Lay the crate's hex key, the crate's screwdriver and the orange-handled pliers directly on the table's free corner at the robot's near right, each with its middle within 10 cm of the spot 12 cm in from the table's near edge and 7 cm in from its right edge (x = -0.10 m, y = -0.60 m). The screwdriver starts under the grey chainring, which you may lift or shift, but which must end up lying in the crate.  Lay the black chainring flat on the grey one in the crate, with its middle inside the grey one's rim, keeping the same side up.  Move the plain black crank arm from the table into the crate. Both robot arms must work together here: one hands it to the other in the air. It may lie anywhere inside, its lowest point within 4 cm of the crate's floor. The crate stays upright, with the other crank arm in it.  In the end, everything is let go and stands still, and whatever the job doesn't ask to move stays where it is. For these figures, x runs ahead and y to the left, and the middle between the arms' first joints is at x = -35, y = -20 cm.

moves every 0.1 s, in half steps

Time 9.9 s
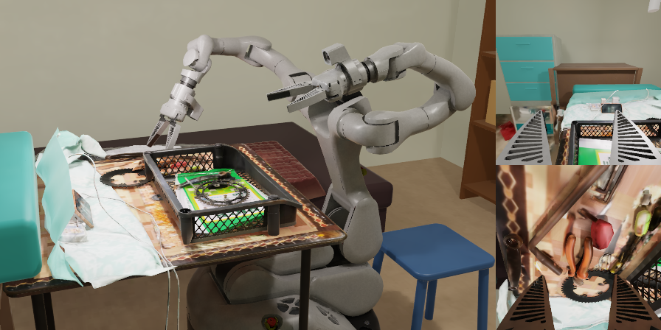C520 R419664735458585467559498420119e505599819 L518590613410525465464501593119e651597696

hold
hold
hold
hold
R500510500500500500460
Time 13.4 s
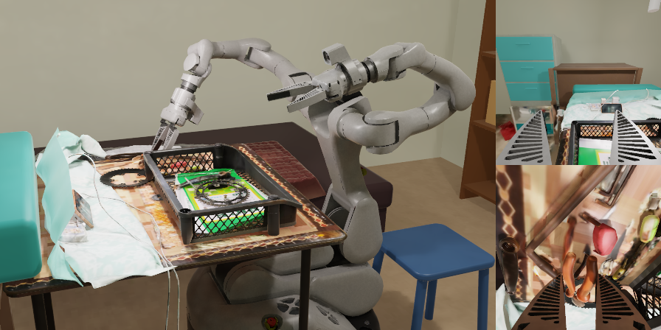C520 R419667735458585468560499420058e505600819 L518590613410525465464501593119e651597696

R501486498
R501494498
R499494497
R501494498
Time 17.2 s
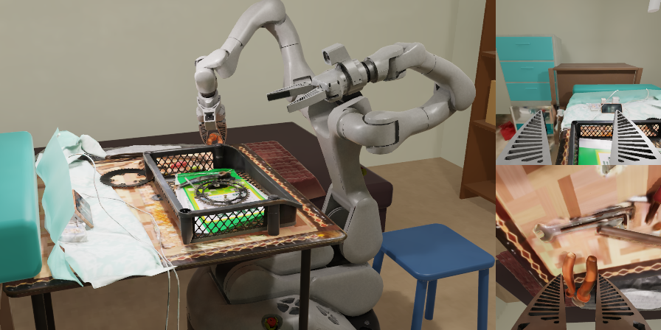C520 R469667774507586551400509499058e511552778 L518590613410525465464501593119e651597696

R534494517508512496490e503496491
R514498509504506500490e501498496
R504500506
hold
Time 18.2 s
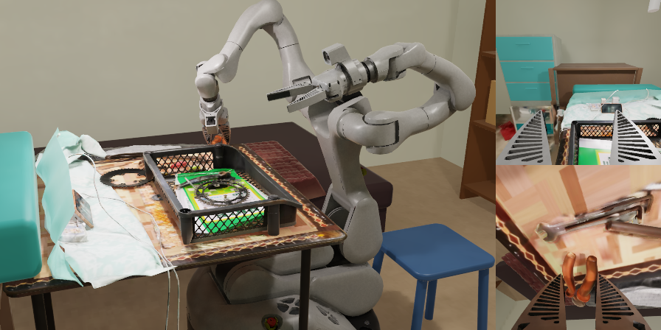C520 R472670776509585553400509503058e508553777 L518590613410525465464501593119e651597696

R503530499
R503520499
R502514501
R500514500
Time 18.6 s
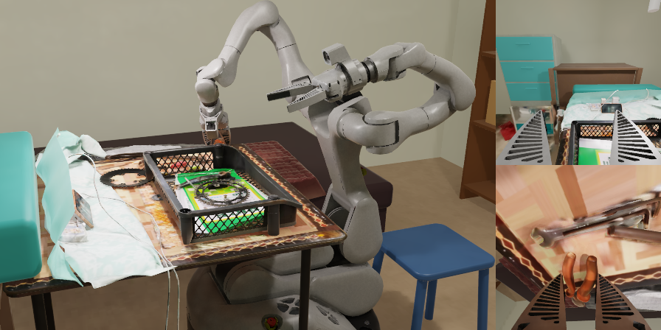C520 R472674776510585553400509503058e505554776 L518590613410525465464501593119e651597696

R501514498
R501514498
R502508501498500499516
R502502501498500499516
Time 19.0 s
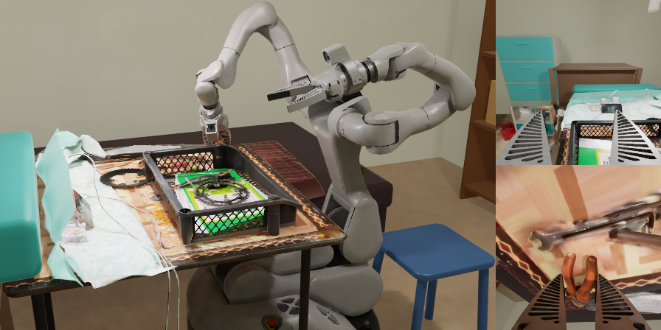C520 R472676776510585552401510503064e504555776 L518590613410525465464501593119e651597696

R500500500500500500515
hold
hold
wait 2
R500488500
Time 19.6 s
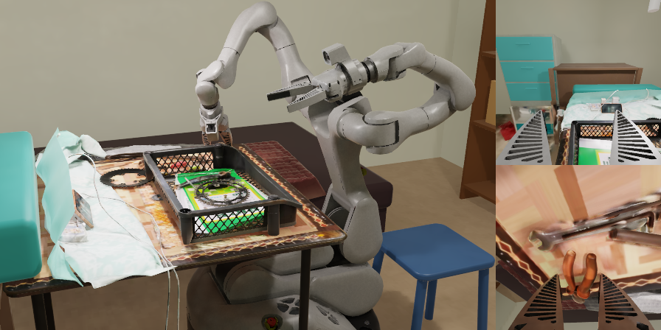C520 R472676776510585552401510503072e504555777 L518590613410525465464501593119e651597696

R500476500
R498470499
R496474500
R496472500
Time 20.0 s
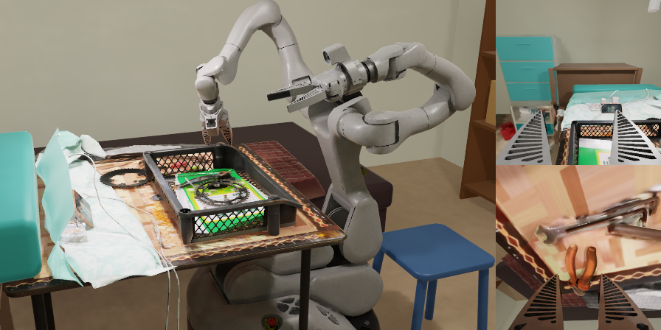C520 R472671776510585552401510503072e507553777 L518590613410525465464501593119e651597696

R498470499
R498478499
R497490501
hold
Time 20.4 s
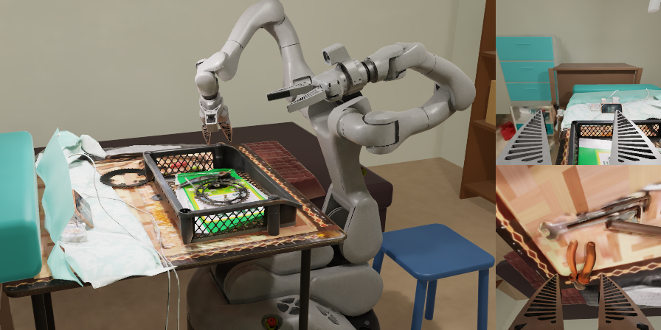C520 R472668776510585552401510503072e510552777 L518590613410525465464501593119e651597696

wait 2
L502498501e503502499
L505494498501502503500e507508494
L512488496504502508500e514516486
L518480496506504513500e522528480
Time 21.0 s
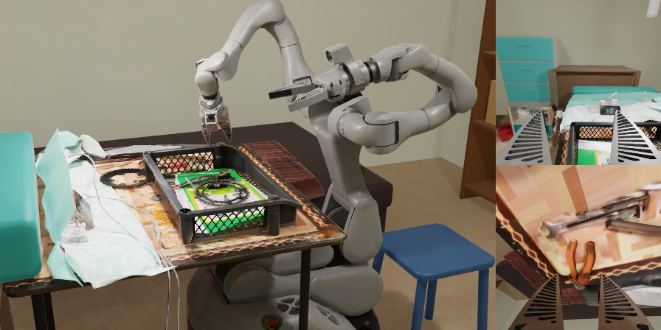C520 R472667776510585552401510503072e510552777 L519588612408523467465498594119e653599694

L525476494506506517500e529538472
L530474494508508520500e533546463
L532474495509510521500e536554454
L532474495511514523500e537562445
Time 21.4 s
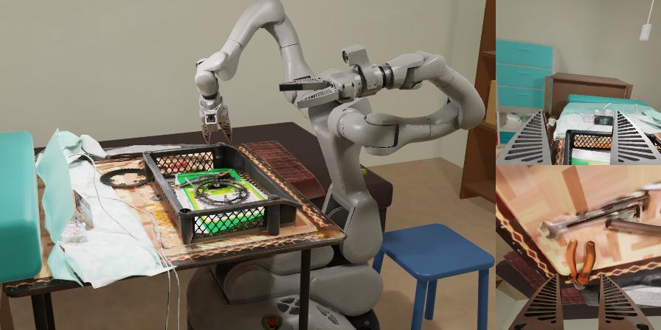C520 R472667776510585552401510503072e510552777 L525584609405512473471487595119e659608686

L532478495512516526500e535572438
L529484496512518526500e532584431
L522490498512520526500e526590424
L515496501512524526500e518596415
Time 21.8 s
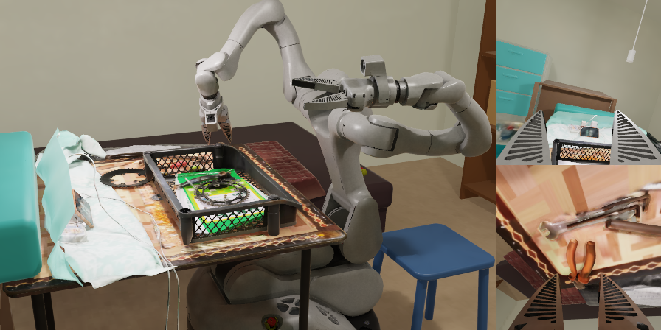C520 R472667776510585552401510503072e510552777 L530582607401497485486474596119e665623672

L504504506512526526500e507602407
L493510512511530523500e496604401
L479514522507532522500e482602393
L465516532506534519500e469598388
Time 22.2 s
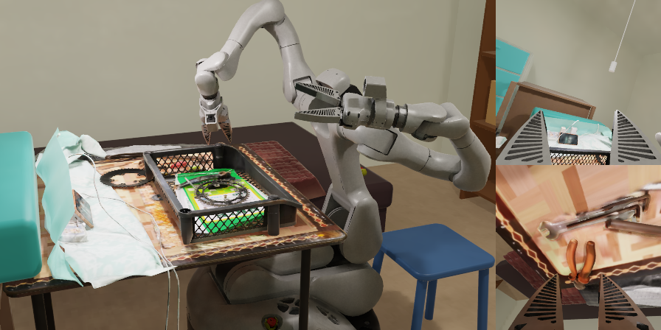C520 R472667776510585552401510503072e510552777 L527586608402483504510465593119e664643652

L452518544503536516500e455590385
L441522555500538511500e442580381
L433524567497540508500e429570380
L427526577492540505500e419556385
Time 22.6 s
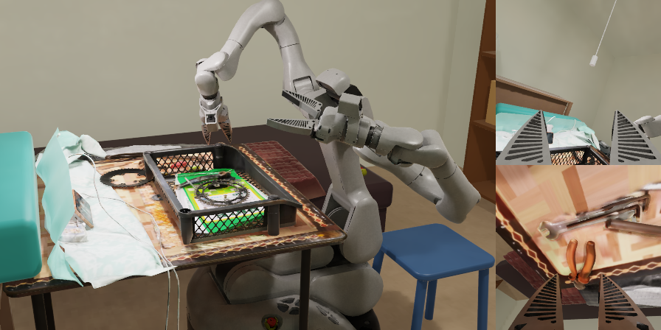C520 R472667776510585552401510503072e510552777 L514593619407477530536465586119e652658629

L424530589487538501500e411542388
L424534598484536498500e406528395
L425540600481534495500e402512400
L427548601477532494500e400498406
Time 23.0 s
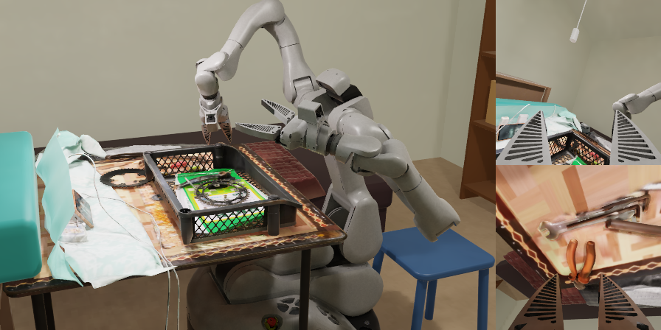C520 R472667776510585552401510503072e510552777 L498604638417485554556471578119e634662609

L431556596471530492500e402484413
L435564589468526488500e407470423
L441572579467522486500e414460432
L446578565467518486500e421454443
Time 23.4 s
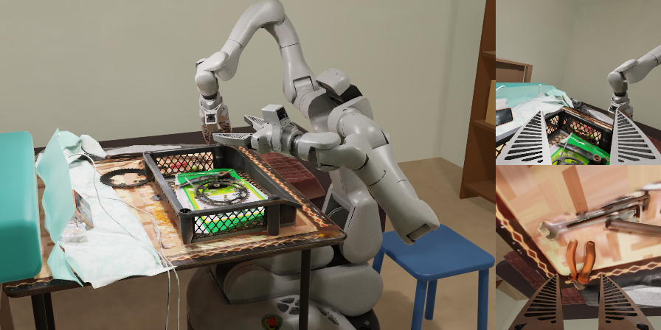C520 R472667776510585552401510503072e510552777 L484619655428505569567480572119e616657594

L451580546466514488500e432450454
L457584531464510487500e438446460
L461584513465506485500e446444467
L464580500467502486500e455444473
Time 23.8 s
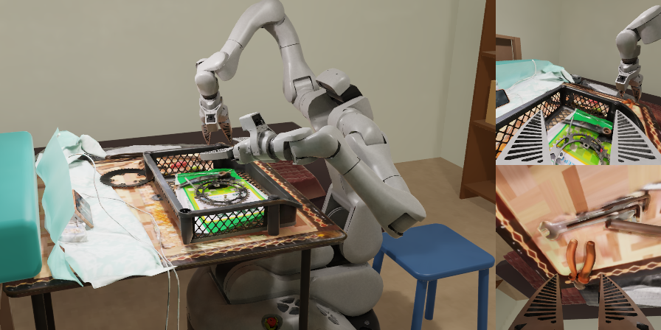C520 R472667776510585552401510503072e510552777 L475638661434529570570488571119e604647586

L469574486469500486500e463446480
L473568475471498487500e469450485
L476558466474498490500e476454489
L482548463477496492500e484460492
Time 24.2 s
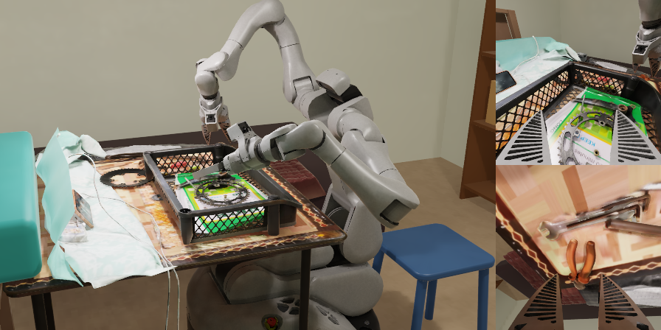C520 R472667776510585552401510503072e510552777 L470653657437547562569495573119e598638583

L486542467481496493500e489466494
L488532468485496494500e491474497
L494524476489498494500e492480497
L495512483492498497500e496486499
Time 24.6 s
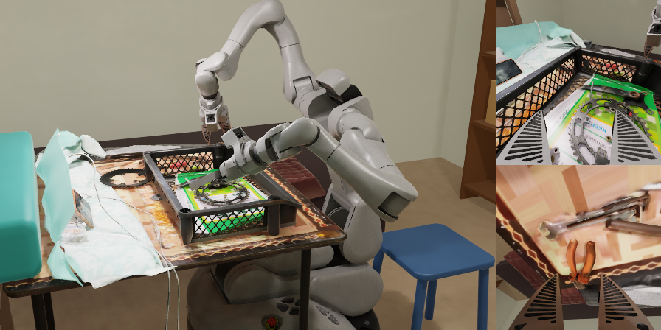C520 R472667776510585552401510503072e510552777 L469659652438555556567499574119e596634582

L497502490e500494500
L500500496
hold
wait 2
L499518497500496500460
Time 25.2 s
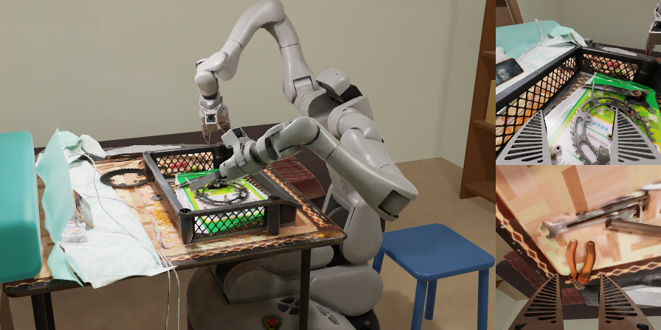C520 R472667776510585552401510503072e510552777 L468660651438556555566500575110e596634583

L499534497500492500460
L504560501501494498460
L505574504501494496474
L505556508503498497482
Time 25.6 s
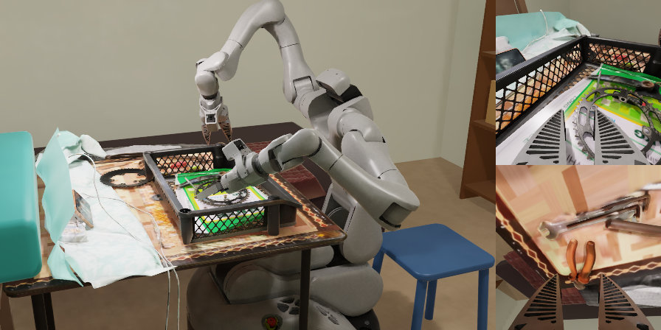C520 R472667776510585552401510503072e510552777 L468670650435556551563501578050e598640584

L504528508e516502504
L502514507e514490503
L503516503
L501510503502500501460
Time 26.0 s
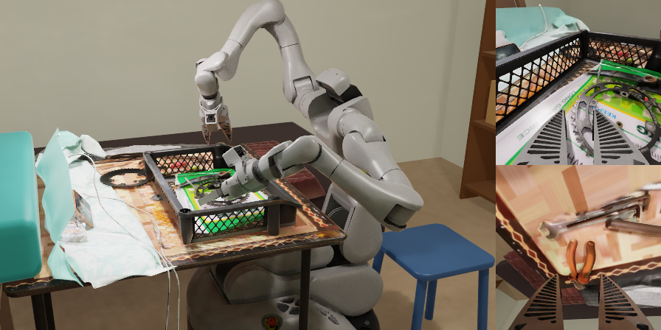C520 R472667776510585552401510503072e510552777 L468673651435556552563501578039e600641584

L501502503502500501460
L500500504503500499470
L500500504500500500470
L501500503500500500470
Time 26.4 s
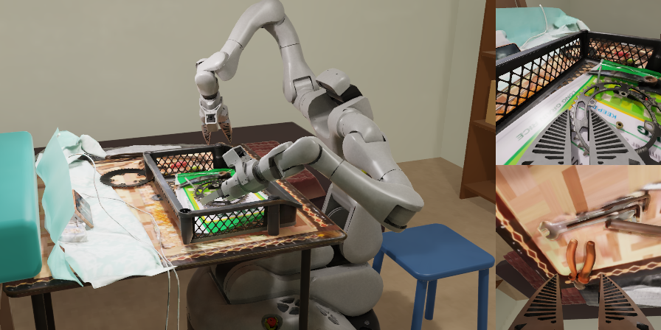C520 R472667776510585552401510503072e510552777 L468673651435556552562500578030e600641584

L501492503
L502484501
L501458498
L500438496
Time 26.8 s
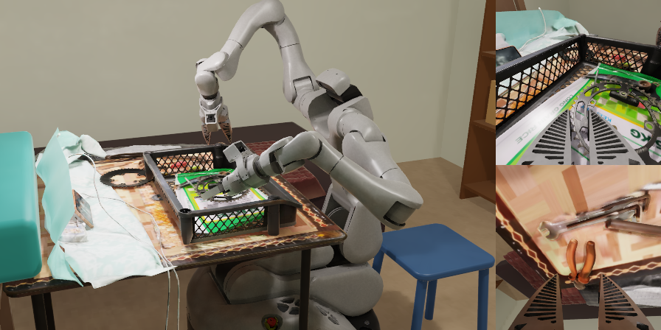C520 R472667776510585552401510503072e510552777 L469668652436556553563499578030e600639584

L506436466499488502490
L518444440499476502490
L529468438500474500490e545508512
L531484439500474500490e550504514
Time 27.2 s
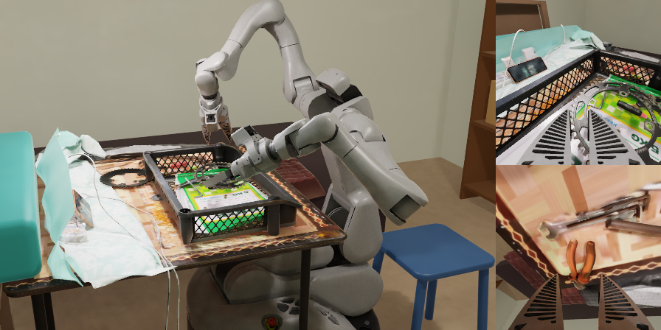C520 R472667776510585552401510503072e510552777 L472655640426554541550502587030e605638585

L533498444501474496490
L534498442501476496490
L531488439501474498490
L529486438503474499490e551486519
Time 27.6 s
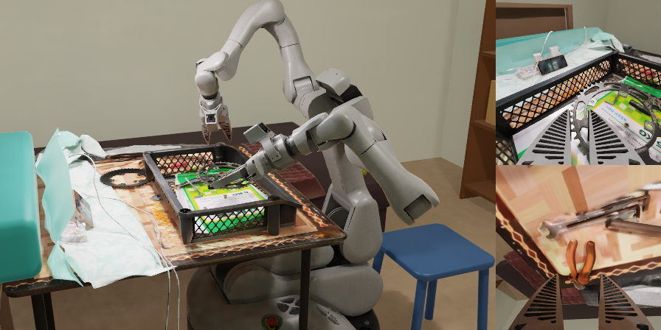C520 R472667776510585552401510503072e510552777 L478651628420553527533502594030e614639588

L529490438503474499490e554480520
L530496443503474497490
L528492442503474497490
L529486438503476499490
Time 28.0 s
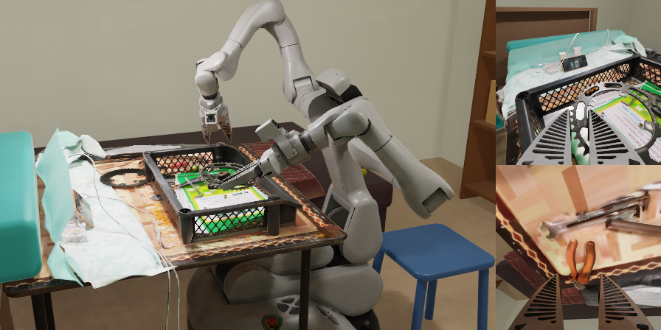C520 R472667776510585552401510503072e510552777 L484647615416553513516501599030e623636592

L529482438503478499490
L528484442503480499490e536482518
L518496464501488498490e531480515
L514504473
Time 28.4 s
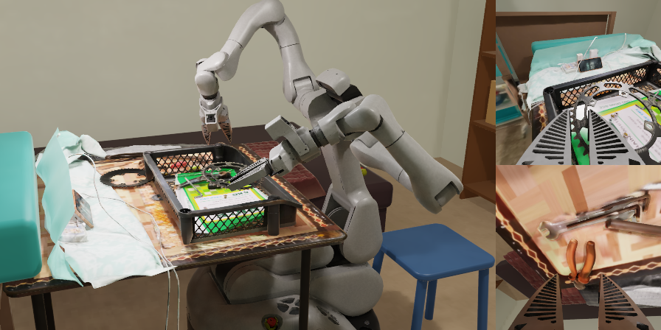C520 R472667776510585552401510503072e510552777 L489644606415553504505501600030e628633594

L515496471
L514488469
L512486474e516492508
L510488478499498502490e519486511
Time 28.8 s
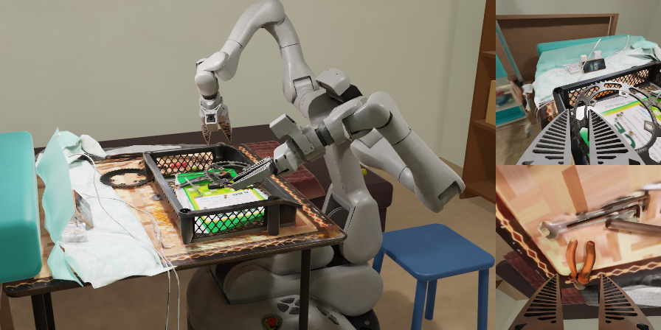C520 R472667776510585552401510503072e510552777 L491641600415553503504501600030e629633595

L509504488
L504500489
L504496489
L504496489e516484508
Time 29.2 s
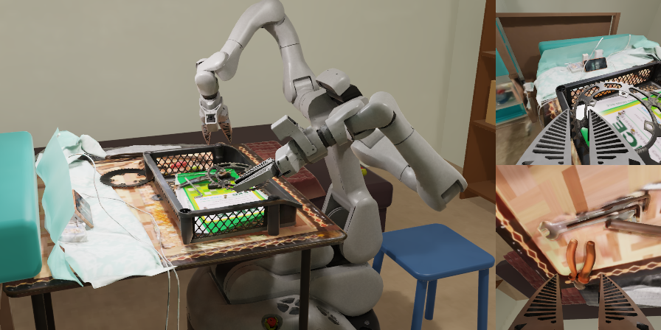C520 R472667776510585552401510503072e510552777 L492640597415553503504501600030e631632596

L503494491e519478511
L504506495
L504504495
L501498496
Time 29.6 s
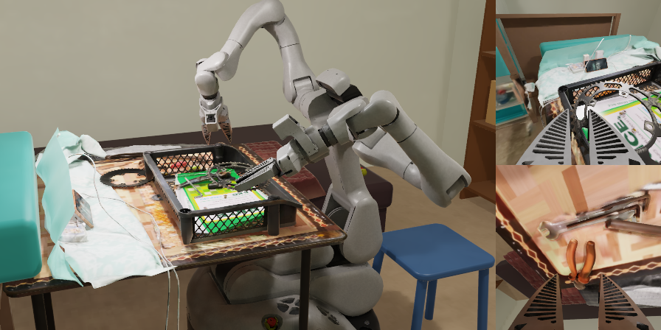C520 R472667776510585552401510503072e510552777 L493640596415553503504500600030e633630597

Le509490505
Le509490505
L500506500
hold
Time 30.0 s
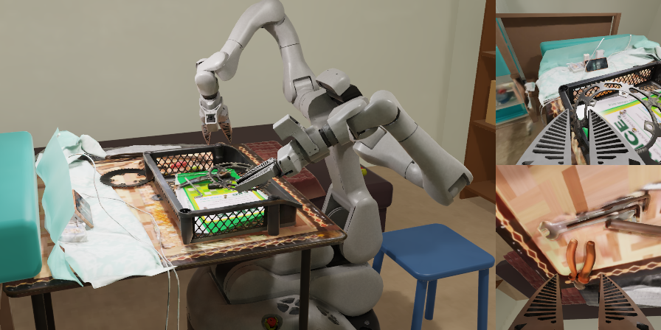C520 R472667776510585552401510503072e510552777 L493640596415553503504500600030e634629598

hold
hold
hold
hold
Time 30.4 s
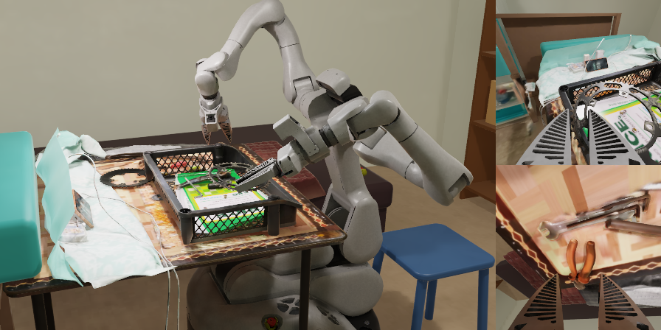C520 R472667776510585552401510503072e510552777 L493640596415553503504500600030e634629598

hold
R491492484499498504500e504496495
R468470443493490512500e516486480
R445442388487480523500e533476463
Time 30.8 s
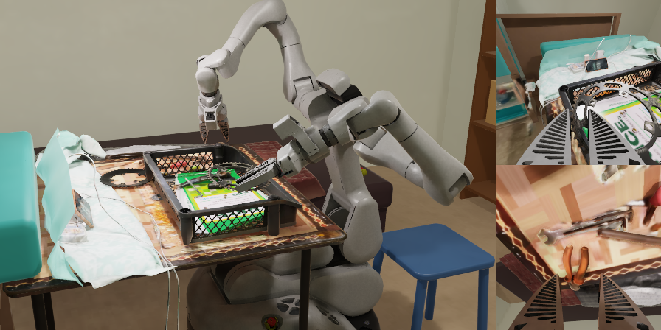C520 R468663768503587550400504498072e512550774 L493640596415553503504500600030e634629598

R437416341484472532500e548468450
R450402311482466536500e560468441
R476398304481464534500e569470440
R502408320483466528500e569476446
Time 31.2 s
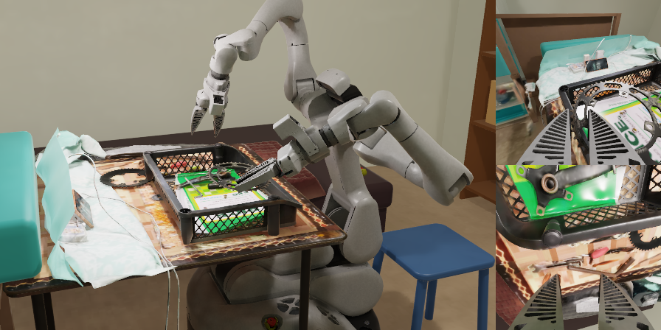C520 R461645730473589535405481475072e523544764 L493640596415553503504500600030e634629598

R518430353488472521500e556484457
R517458408493482514500e536492471
R507482462497492508500e517496489
R501496492
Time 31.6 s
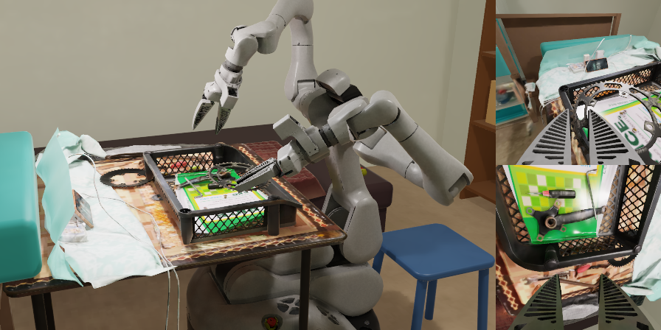C520 R463638714462588528410472466072e529543758 L493640596415553503504500600030e634629598

hold
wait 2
R493506485502498501500e488504485
R474522450506492500500e460514447
R455548402512484502500e430534402
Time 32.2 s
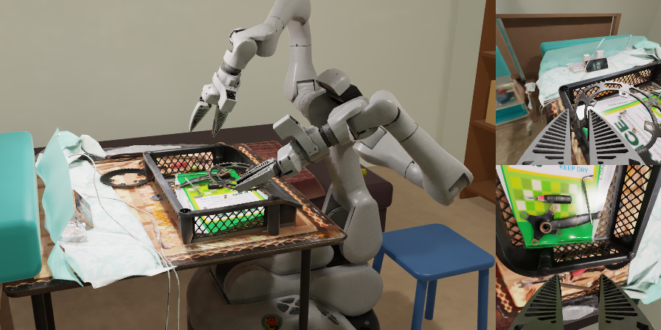C520 R459639707459587528412471462072e525545751 L493640596415553503504500600030e634629598

R455580366515476499500e413558372
R473606354512474496500e413576366
R495610368509476493500e429580386
R506584413507484494500e456562424
